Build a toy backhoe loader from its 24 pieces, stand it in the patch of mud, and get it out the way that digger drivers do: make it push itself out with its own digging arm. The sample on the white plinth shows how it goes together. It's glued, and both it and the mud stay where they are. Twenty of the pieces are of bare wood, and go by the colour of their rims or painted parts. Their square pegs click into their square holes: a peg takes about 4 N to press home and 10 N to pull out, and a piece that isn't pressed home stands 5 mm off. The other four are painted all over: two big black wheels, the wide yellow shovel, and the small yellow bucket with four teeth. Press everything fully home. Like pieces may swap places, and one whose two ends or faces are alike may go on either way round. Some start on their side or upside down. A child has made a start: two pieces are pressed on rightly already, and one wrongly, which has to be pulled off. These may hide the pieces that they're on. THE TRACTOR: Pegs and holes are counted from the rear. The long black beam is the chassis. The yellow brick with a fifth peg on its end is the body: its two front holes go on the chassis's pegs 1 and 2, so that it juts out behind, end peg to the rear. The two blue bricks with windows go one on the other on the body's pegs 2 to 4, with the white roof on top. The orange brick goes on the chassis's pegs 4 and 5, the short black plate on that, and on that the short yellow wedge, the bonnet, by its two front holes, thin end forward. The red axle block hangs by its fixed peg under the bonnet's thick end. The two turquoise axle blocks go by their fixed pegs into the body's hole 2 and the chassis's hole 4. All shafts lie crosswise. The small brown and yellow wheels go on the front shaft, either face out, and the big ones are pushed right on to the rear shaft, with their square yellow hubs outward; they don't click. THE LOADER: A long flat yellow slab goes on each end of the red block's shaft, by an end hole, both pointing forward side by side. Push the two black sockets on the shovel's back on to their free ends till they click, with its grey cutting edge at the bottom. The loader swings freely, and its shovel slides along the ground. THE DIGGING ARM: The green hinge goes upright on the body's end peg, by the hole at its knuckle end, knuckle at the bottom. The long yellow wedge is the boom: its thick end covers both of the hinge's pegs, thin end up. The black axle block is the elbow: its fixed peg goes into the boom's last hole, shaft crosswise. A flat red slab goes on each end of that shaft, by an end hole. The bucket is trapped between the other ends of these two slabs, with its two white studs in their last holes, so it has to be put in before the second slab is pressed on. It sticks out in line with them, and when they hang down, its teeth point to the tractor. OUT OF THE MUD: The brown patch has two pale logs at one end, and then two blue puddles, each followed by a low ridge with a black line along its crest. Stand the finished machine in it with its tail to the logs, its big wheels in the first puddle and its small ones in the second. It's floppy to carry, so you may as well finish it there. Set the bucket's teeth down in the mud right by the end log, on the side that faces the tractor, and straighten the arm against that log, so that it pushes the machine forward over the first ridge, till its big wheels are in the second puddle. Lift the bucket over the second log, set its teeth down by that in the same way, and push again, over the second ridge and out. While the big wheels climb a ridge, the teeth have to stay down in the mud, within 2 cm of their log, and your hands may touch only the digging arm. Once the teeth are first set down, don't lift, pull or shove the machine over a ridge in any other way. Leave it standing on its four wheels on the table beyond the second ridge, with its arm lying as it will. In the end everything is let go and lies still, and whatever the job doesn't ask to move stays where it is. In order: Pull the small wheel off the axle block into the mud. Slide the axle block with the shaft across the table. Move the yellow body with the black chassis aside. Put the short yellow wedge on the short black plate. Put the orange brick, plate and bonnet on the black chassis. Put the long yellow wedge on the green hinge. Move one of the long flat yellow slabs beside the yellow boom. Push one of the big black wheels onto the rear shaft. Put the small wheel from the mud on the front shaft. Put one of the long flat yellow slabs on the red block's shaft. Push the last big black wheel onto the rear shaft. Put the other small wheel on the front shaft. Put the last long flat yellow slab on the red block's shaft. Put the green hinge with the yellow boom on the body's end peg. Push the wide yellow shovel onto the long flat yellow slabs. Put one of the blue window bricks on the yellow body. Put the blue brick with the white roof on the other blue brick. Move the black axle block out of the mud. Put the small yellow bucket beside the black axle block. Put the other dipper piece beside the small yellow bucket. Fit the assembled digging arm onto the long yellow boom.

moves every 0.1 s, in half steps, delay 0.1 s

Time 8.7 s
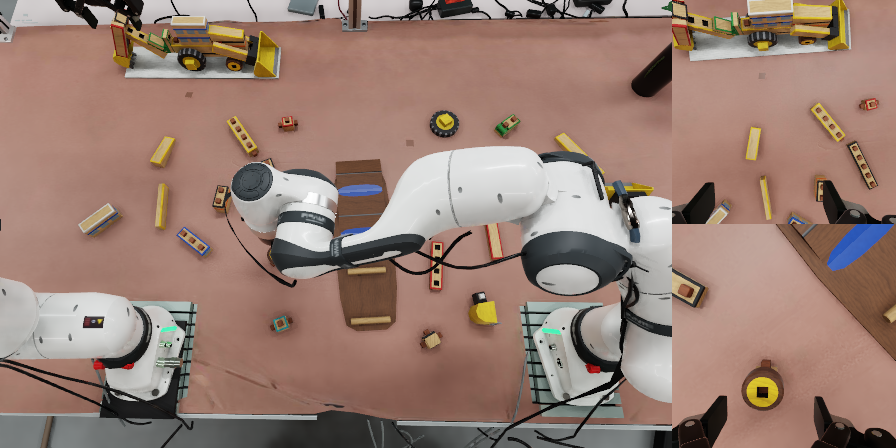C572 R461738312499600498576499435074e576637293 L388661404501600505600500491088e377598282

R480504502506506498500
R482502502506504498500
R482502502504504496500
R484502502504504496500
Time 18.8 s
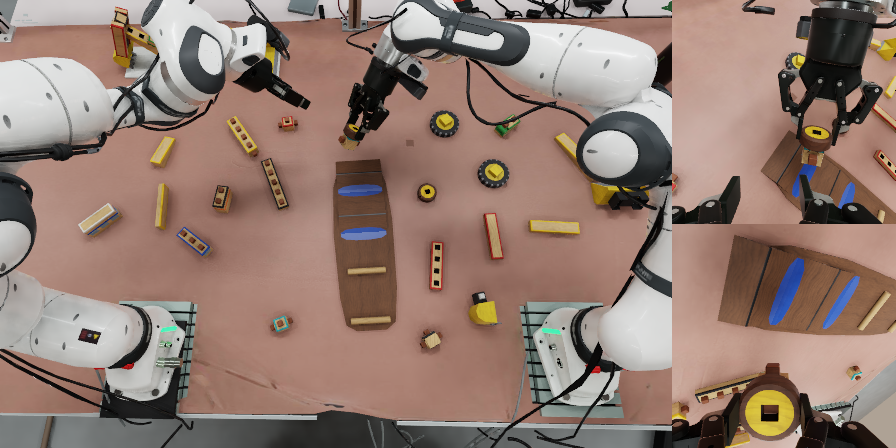C572 R506722379457573447539462416051e612641327 L476701387560580506557463427053e388600287

R528480530492506512490 L578526503508514484500
R522482526492506512490 L578524505508514484500
R516482522492506512490 L578524505510516484500
R512486516492504508490 L562518507508512488500
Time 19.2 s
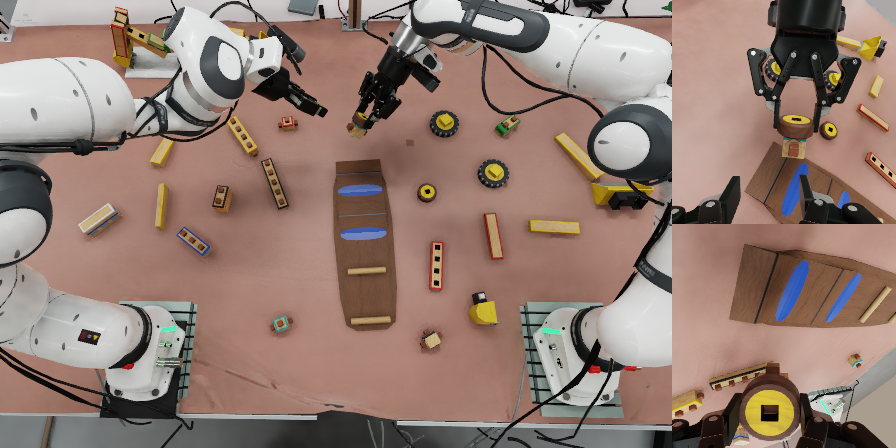C572 R511719386448567447538463415051e617641329 L487706385566575502547461421053e391603293

R510490512494502506490 L556516509506508488500
R506492510494502506490 L550514510506506490500
R504490508494502506490 L546512508506506490500
R504490508496502506490 L542510508506506492500
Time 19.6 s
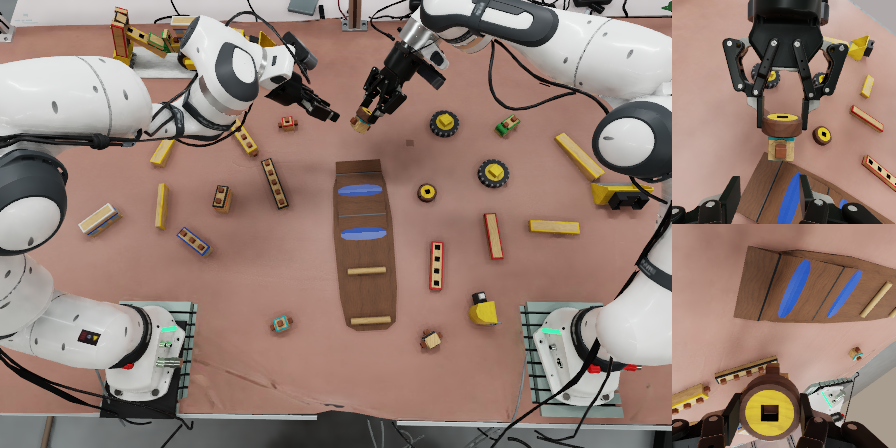C572 R513718388445565447537462415051e620641330 L494709385569572500541461418053e393606297

R502492506 L534506508504504492500
R502494506 L530504510504502494500
R500494504 L528504510504500494500
R500494504496500504490 L528506510504500494500
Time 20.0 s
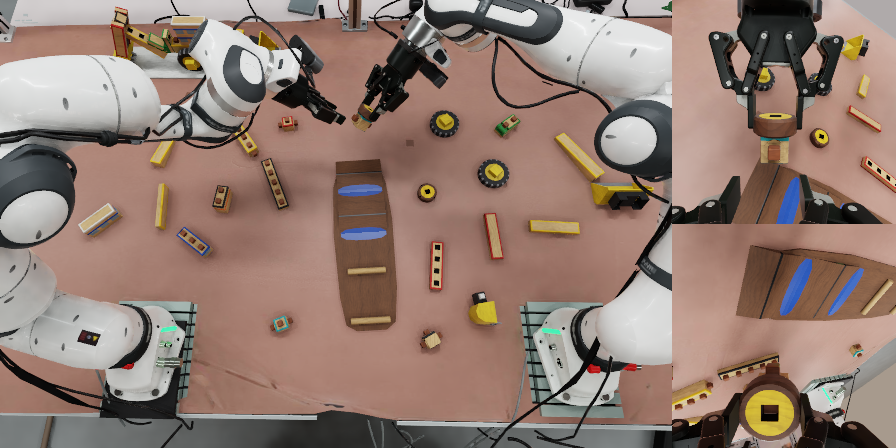C572 R514717390443563448537463415051e620642330 L497711384570571499539461417053e394607299

R500494504496500504490 L526506510504500494500
R500494504 L526506510504500496500
R500496502 L524506510
R498496502 L522502510
